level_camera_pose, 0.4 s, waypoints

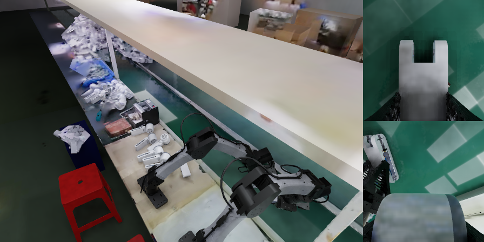R 421 821 499, -13 88 46, -23 42 -88, 55. L 421 921 655, 48 88 -1, -5 1 -100, 40. Camera 931, 0 61 79, 100 0 0
R605705375487588546477542412055 L605730414548588499495501400040

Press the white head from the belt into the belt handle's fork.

R605705375488588546477543413014 L605733414547588498497499400000
